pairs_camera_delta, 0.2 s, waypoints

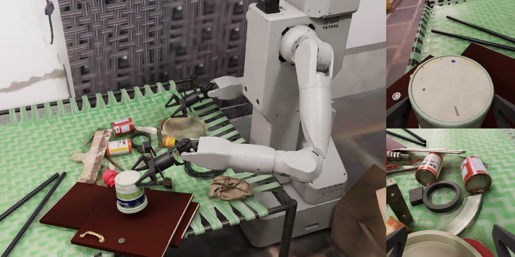R -111 -86 2226, -87 48 -4, -34 -54 77, 89. L -208 176 1677, -88 47 -3, -27 -46 85, 87. Camera 1314, 0 -83 -56

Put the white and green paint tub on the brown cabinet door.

L: position x=-36 y=+32 z=-30 rotation rx=-0.4 ry=-0.9 rz=+0.2 grip=-40
